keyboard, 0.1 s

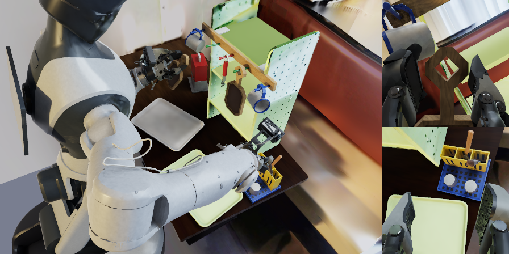R 210 762 537, 44 63 64, 68 23 -70, 65. L -34 681 910, 92 -36 15, 31 44 -84, 44. Camera 1077, 0 76 65, 100 0 0

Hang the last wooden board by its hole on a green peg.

L> d9 r18 s12 q1 l4 x44
